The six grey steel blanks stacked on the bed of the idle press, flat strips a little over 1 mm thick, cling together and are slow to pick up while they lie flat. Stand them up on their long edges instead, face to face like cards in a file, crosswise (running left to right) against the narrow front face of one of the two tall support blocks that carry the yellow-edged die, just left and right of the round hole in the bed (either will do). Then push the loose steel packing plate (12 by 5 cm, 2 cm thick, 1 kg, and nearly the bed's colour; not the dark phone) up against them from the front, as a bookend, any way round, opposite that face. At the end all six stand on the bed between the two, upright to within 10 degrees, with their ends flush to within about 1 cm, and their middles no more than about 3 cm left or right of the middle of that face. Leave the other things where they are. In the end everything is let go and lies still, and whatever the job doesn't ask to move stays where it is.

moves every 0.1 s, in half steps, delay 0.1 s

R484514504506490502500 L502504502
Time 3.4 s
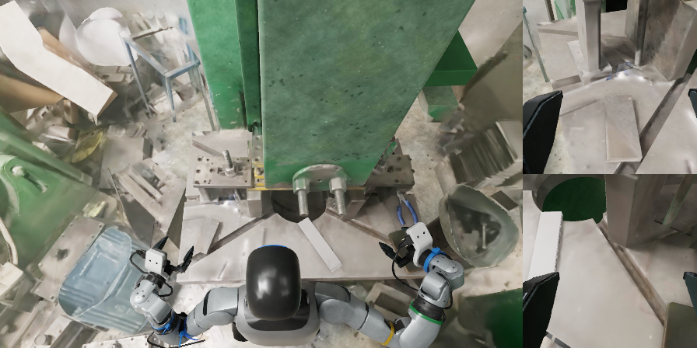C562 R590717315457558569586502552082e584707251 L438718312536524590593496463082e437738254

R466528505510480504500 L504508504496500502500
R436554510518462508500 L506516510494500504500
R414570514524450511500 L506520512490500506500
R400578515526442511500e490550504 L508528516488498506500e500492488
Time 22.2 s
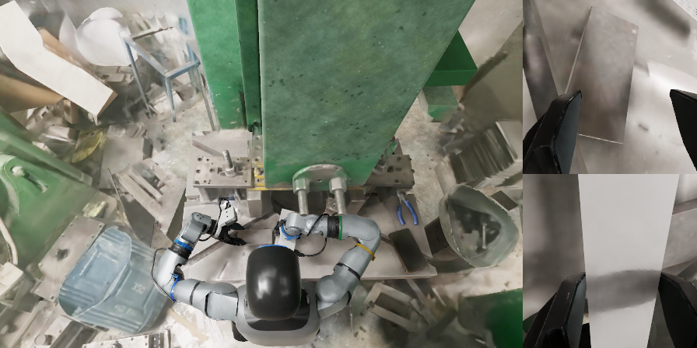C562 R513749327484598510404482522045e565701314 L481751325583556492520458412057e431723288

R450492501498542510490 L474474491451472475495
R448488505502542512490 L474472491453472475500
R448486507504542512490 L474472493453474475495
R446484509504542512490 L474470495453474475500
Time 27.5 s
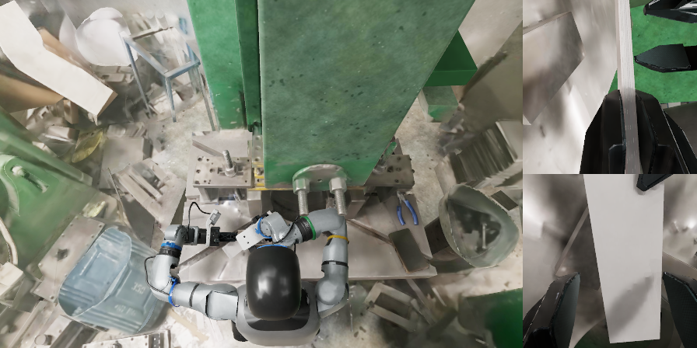C562 R494741327471594518450469581052e545704321 L480742322598520503521405475008e429721285

R511498474473522529491 L500508512520512509493
R505502478473522529487 L500512514526514511493
R503504480475522529490 L500514518530516513493
R495514480475522529486 L499514520532516515493
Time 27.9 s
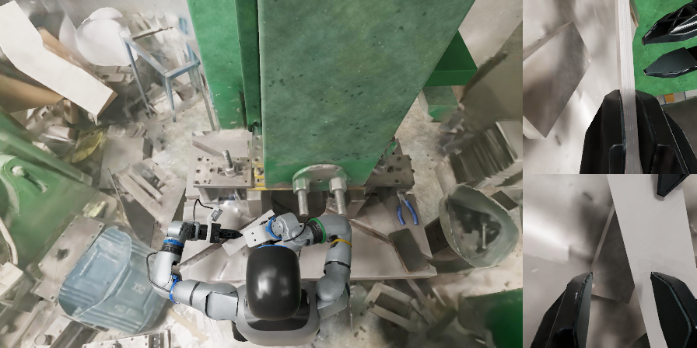C562 R496742322457590507467477591036e550713319 L481743325597524499522410462008e430721287

R489518480477522529490 L499514520534518515493
R478526485477522529485 L499516520534516517493
R472532489479524527489 L499514522534518517493
R468534491481520524489 L499512522534518515493
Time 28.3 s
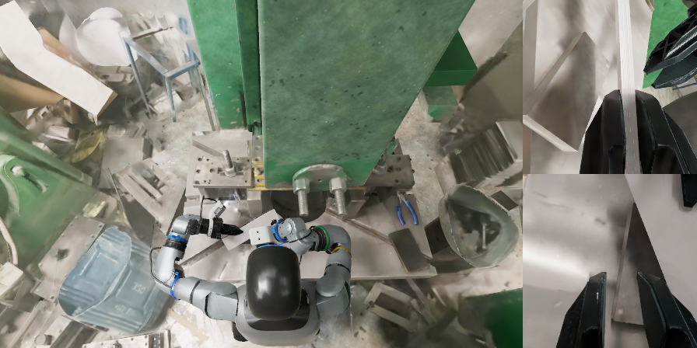C562 R494747318442582499483489598018e552726314 L481744328595532495524421443007e431721290

R472534495485518520494 L499514522534518515493
R474530495490514516495 L499516522536516517493
R476526493490512516500e501532472 L499512524536516517493
R482518496494508512494e505520480 L499510524538518515493
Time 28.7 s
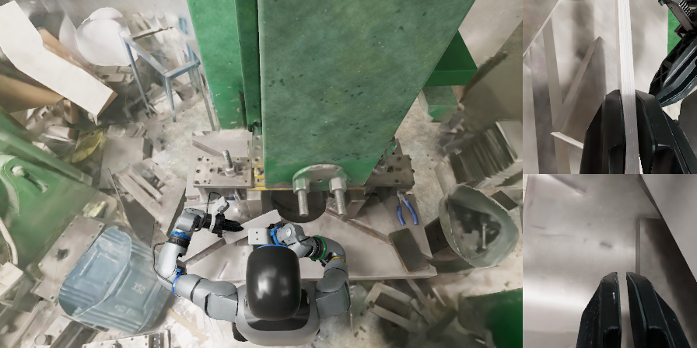C562 R489753318433574500496497600005e550736308 L481746331591540493523436427007e433721293

R484514484490500510500 L501510524536518515493
R490508488494500506500 L499512524538518517493
R494504490 L499512524538518517493
R496500490 L499512524538518517493
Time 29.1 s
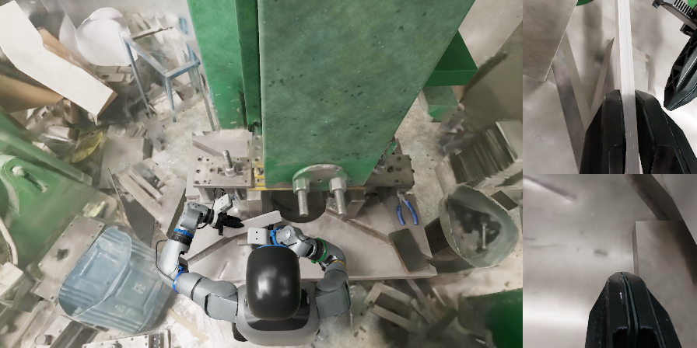C562 R488756318430572501500499600000e551739305 L481747335587548492518454413007e434721295

R496500488 L499512526538516515493
R496500488 L499512524538516515493
R496502488 L499512522538518515493
R498502490 L500514518536516515493
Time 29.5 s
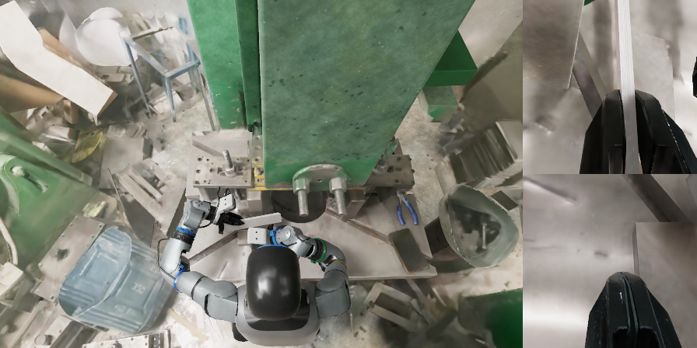C562 R488756318430571500500500600000e551739305 L481749337583556494511473404007e435721296

R498500494 L500514516534514515493
R498500496 L500512514530510513493e496492498
L500510510526510511493e496492498
L500508510520506509493
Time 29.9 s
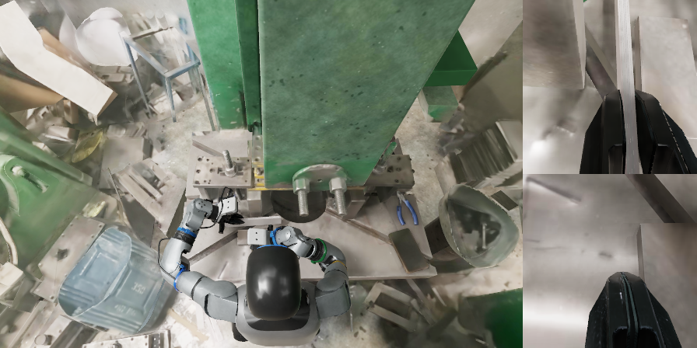C562 R487756317429571499499500600000e551739305 L481752339578562497504489401007e435721296

L506502508516506504493
L500502508512502504493
L498502508508502504493
L498502508506500502493
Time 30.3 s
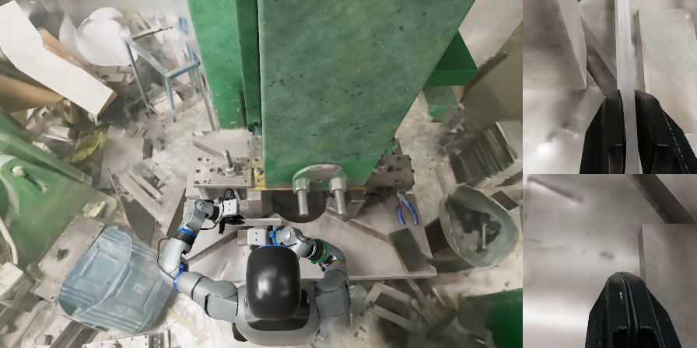C562 R487756317429571499499500600000e551739305 L481752339577564497501495400007e434721296

L500502508506498502493
L502500508506498502493
L502500506
L500500504
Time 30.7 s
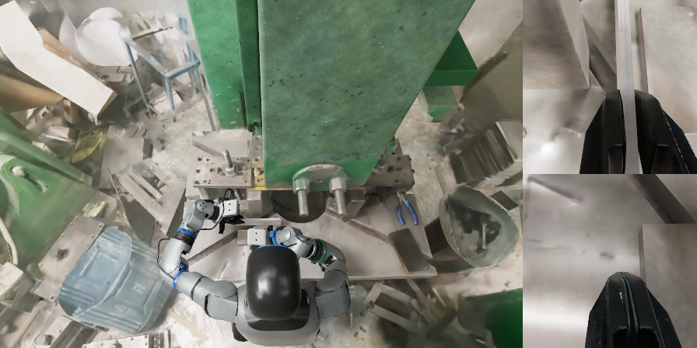C562 R487756317429571499499500600000e551739305 L481753339577564498501497400007e434721295

hold
hold
hold
hold
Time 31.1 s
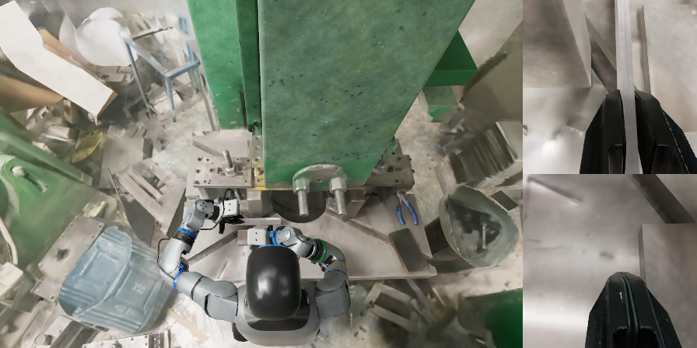C562 R487756317430571499499501600000e551739305 L481753340576565499501497400007e434721296

R500502500 L500500504
R500506500 L500502508
R500508500 L500502510
R500510502 L500504510
R500508502 L500504504
R500508502 L500506506
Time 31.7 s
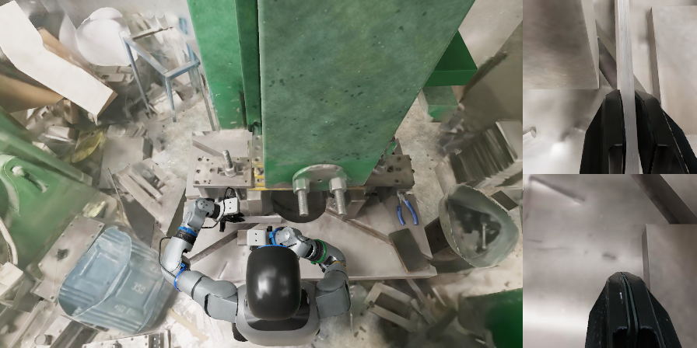C562 R487757316429571498498501600000e551739304 L481753341577564500502498400007e435721297

R500508504 L498504506
R500510504 L498504508
R500510504 L498504508
R502508504 L500504506
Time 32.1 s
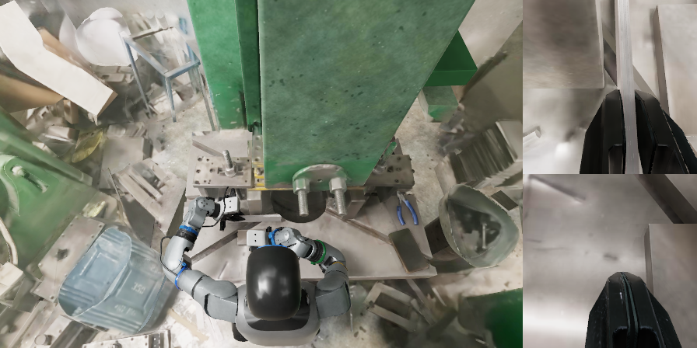C562 R486758316429570497497502600000e551740304 L481754343577564500502498400007e436722298

R502508506 L500504506
R502508506 L500506506
R502510506 L500506506
R502510506 L498506508e504490508
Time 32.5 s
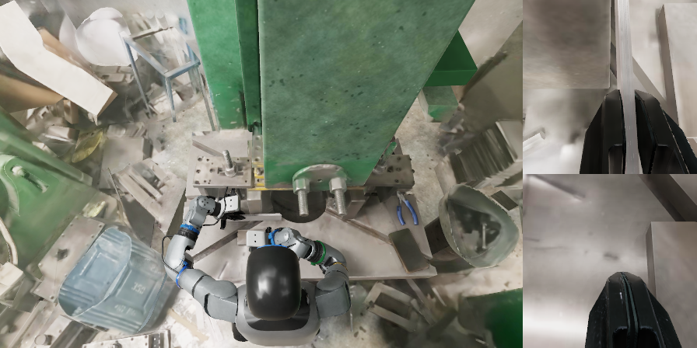C562 R486759316429570497497502600000e551740303 L481754344577564500502498400007e437722299

R502508506 L498504506e502488506
R502508506 L500504502
R502510506 L500506498
R502512506 L500504500
